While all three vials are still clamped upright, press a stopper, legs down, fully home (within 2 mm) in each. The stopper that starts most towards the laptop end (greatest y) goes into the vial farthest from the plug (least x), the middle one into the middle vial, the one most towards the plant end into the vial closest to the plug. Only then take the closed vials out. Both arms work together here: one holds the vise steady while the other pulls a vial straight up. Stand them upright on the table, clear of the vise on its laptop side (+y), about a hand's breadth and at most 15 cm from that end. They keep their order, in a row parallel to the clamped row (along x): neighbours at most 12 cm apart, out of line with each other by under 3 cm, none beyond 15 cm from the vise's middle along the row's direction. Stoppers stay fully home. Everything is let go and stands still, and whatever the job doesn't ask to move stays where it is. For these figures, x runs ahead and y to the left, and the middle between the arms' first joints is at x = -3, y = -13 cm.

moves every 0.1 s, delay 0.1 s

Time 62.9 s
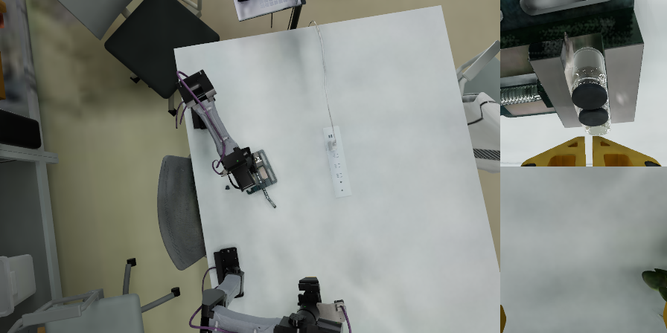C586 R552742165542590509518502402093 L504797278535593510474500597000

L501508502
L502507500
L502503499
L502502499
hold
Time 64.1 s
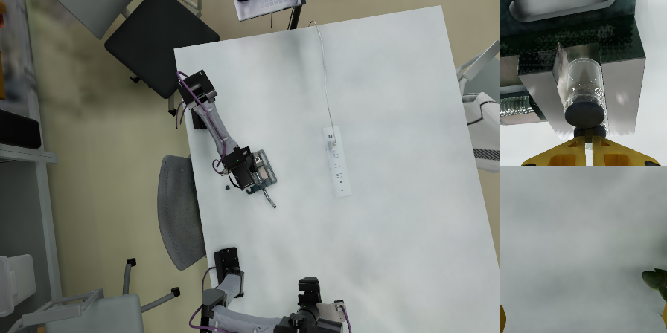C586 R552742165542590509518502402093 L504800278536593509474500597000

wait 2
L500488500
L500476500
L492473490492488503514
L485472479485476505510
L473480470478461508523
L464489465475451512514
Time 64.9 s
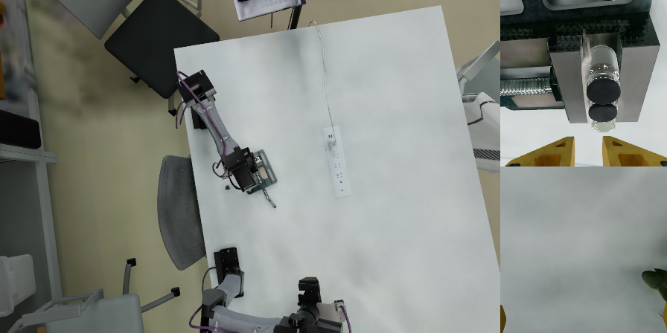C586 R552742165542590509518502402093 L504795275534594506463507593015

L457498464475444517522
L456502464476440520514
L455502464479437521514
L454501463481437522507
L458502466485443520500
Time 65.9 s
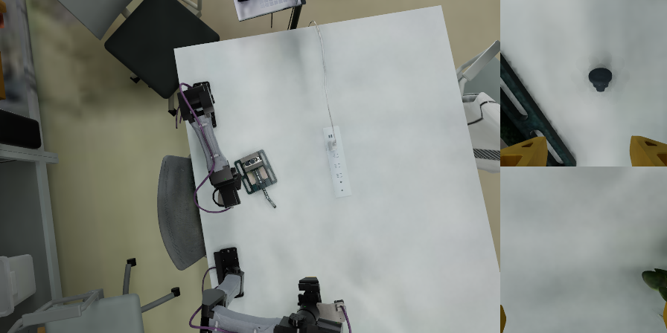C586 R552742165542590509518502402093 L480801257503600493400503501046

L493496488495493503500
L494496490496496502500
L494496491497498502500
L494496491497498501500
L495496492497499501500
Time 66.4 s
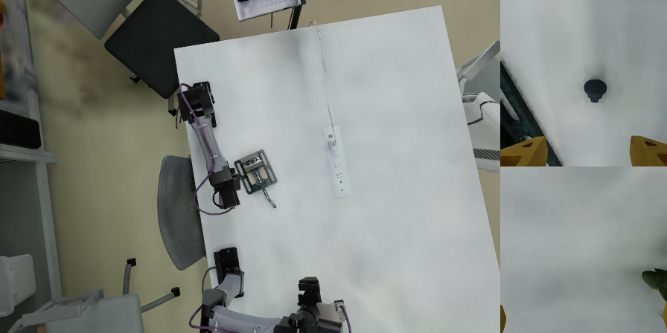C586 R552742165542590509518502402093 L479801255501600491400501493046

L498496493
L500497495
L501497496
L502497496
L502497497
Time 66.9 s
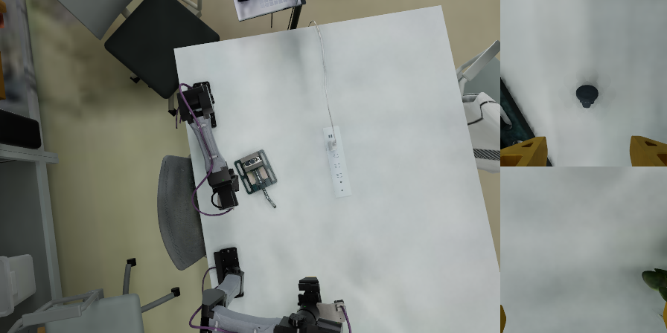C586 R552742165542590509518502402093 L478801254500599489400499492046

L501498498
hold
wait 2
L500506497506500500500
L500511494511500500500
L500515495519500501500
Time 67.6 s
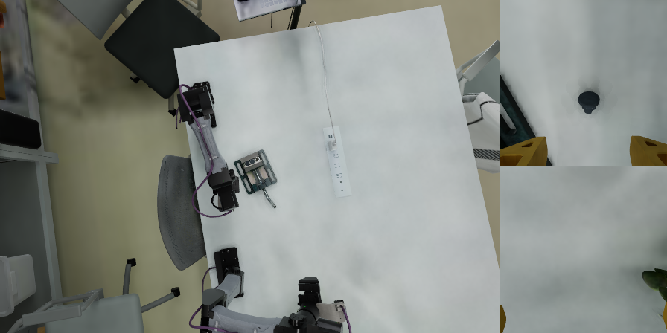C586 R552742165542590509518502402093 L478801251501599488400500493046

L498517505526500501500
L498517514530500501500
L497516520532500500500
L497517525528500500500
L497518527522500499500
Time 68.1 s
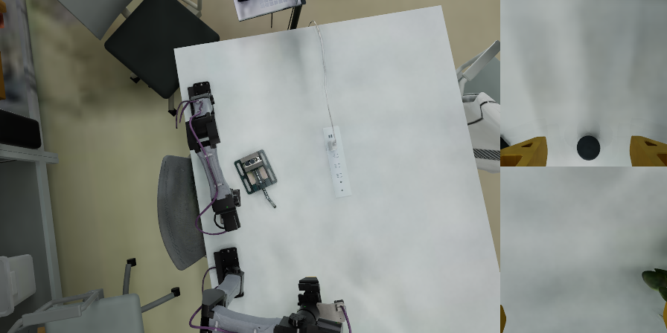C586 R552742165542590509518502402093 L478809243497599511400498493046

L498515528517500499500
L499512524512500499500
L500508521510500499500
L499506520510500499500
L499506520510500499500
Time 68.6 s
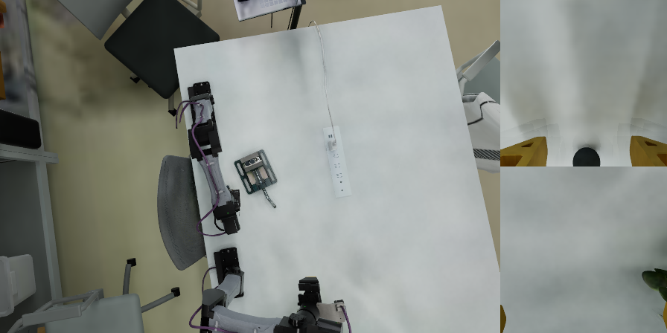C586 R552742165542590509518502402093 L478813245497598517400498493046

L500506520510500499500
L500505520509500499500
L499505520509500498500
L499504519509500499500
L498503517508500499500
L499502511505500500500
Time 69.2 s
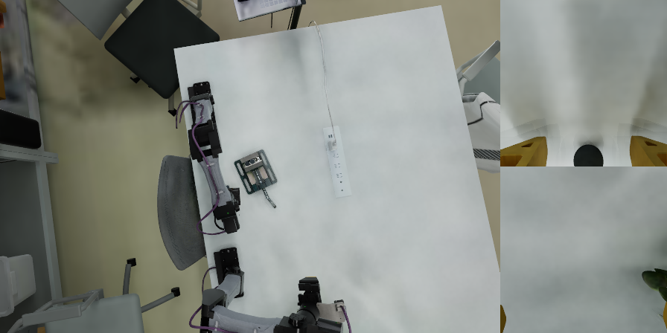C586 R552742165542590509518502402093 L478814248498598522400499493046

L499501507
L499500503
hold
hold
hold
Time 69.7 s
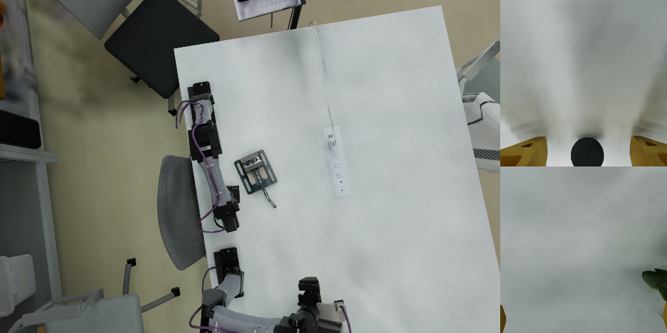C586 R552742165542590509518502402093 L477814250498597526400500493046

L501499500
L503500502
L503499502
L503498500
L502498499
L502498498
L502498499
L502498498
L502498499
L502498498
L502498497
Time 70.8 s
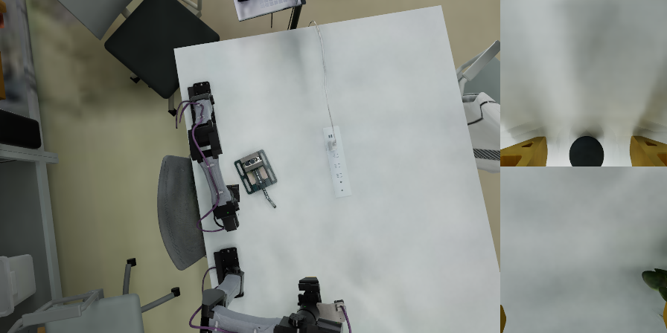C586 R552742165542590509518502402093 L477815252498596527400500493046

L502498496
L502498496
L501498496
L501498496
L501498496
L501498496
L501498496
L500498497
L500498496
L500497494
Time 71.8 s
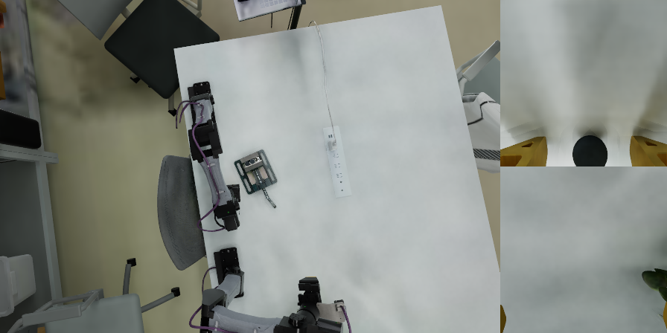C586 R552742165542590509518502402093 L478815252498596526400500493046

L500497495
L500497495
L500497495
L500497495
L500497496
L500498498
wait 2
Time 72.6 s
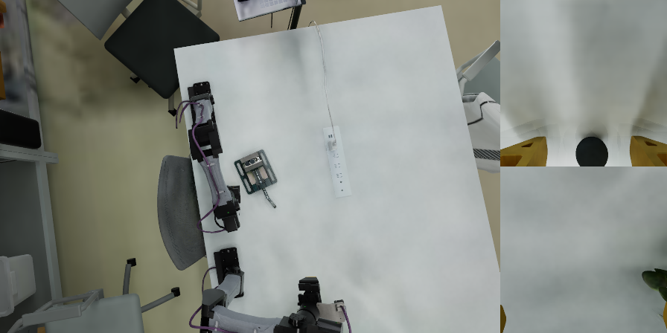C586 R552742165542590509518502402093 L478814250498597524400500493046

hold
hold
L499500502
L499500502
L499500502
L499501502
L499501502
L497502504
L495503506
L495503506
L496503506
L496503507
L497503506
L497503506
L497501504
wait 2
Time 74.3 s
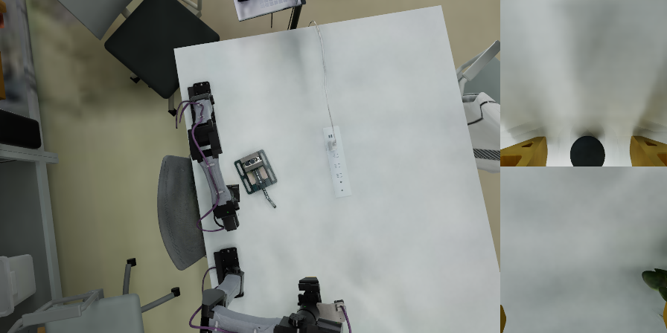C586 R552742165542590509518502402093 L477815252498596526400500493046

L501499497
L501499497
L501499497
L501499497
L501499498
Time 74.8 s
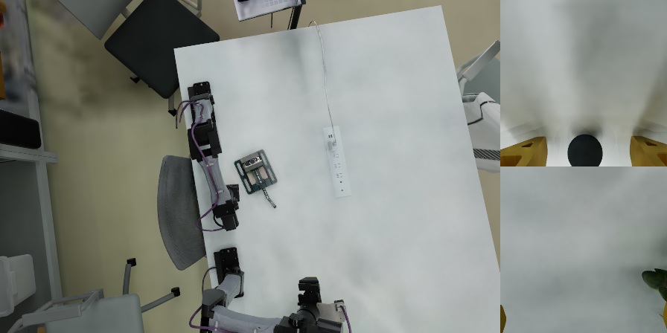C586 R552742165542590509518502402093 L477814252498597526400500493046

hold
hold
L500500500500500500464
L500500499500500500464
L500500499500500500481
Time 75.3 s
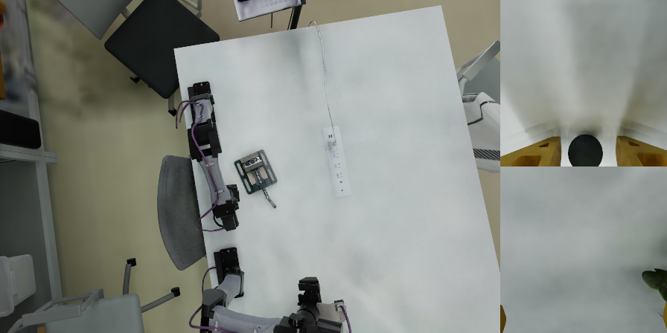C586 R552742165542590509518502402093 L477814252498597525400500493022

L500500499500500500495
L500500499500500500495
L500500499500500500495
L501489499500500500504
L501478499
L510461506496503510500
L518448517493505520500
L529446530483510531500
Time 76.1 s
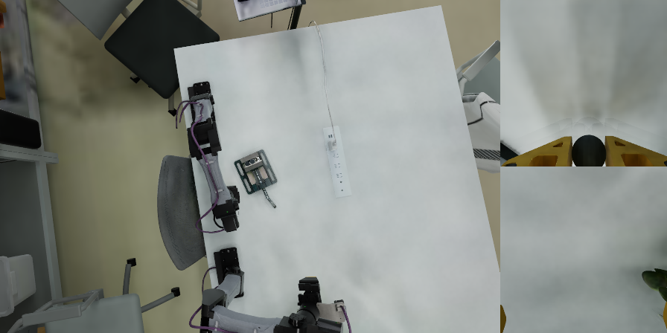C586 R552742165542590509518502402093 L478809250496598522400497494015

L536451538474513538500
L531464540463518536500
L521475538456522533500
L515482530448523522500
L518482520439520512500
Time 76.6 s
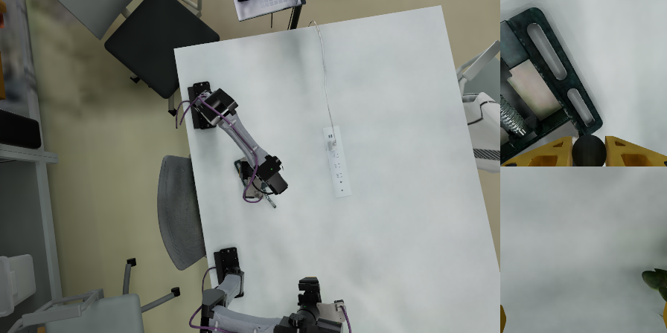C586 R552742165542590509518502402093 L498793269459589482409460510015

L520485516437516500500
L525487513436512491500
L520497508444509485500
L517505505452507483500
L509510499465506485500
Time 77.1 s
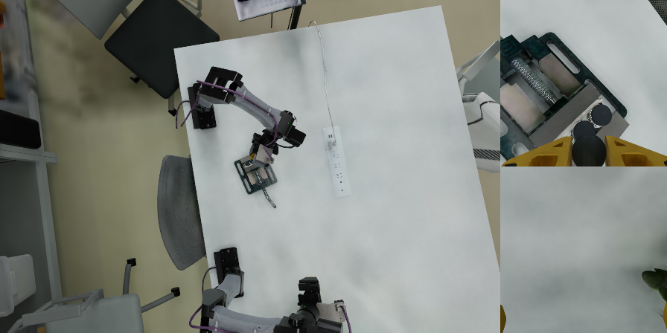C586 R552742165542590509518502402093 L506792280459567439409476535015

L506510495475505488500
L504505493483504492500
L502502494488502496500
L501501495491501499500
L499501497493500502500
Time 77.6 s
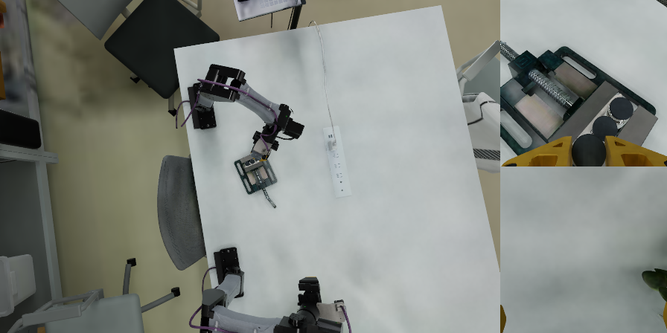C586 R552742165542590509518502402093 L508795280464558427410497543015

L498501498494500502500
L498502498495500503500
L498502499496500503500
L498503499498500503500
L498504500
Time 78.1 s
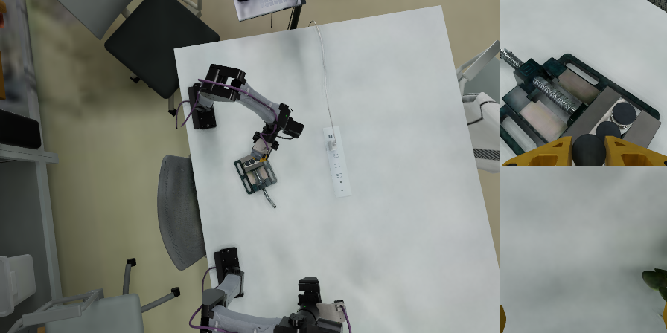C586 R552742165542590509518502402093 L508794279464555425410500543015

L498504500
L499503501
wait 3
L500502501
L500504501
L500506502
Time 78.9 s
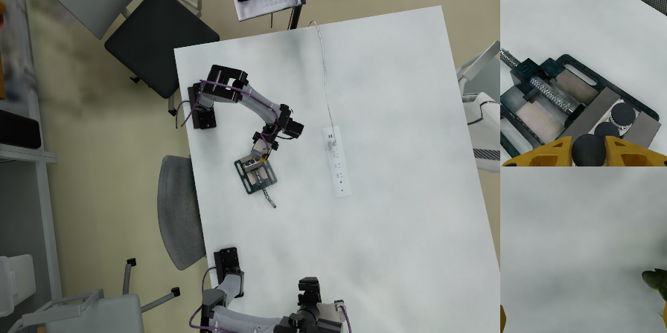C586 R552742165542590509518502402093 L508795279463554424410498543015

L501507502
L502505501
L502503500
hold
hold
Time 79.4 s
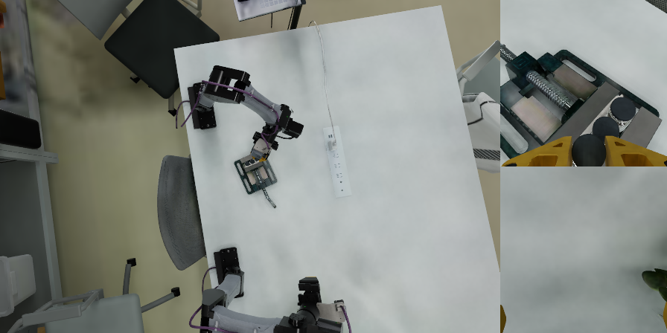C586 R552742165542590509518502402093 L507797279462553424410497543015

hold
L501502500
L501504500
L500506500
L500507500
L500505500
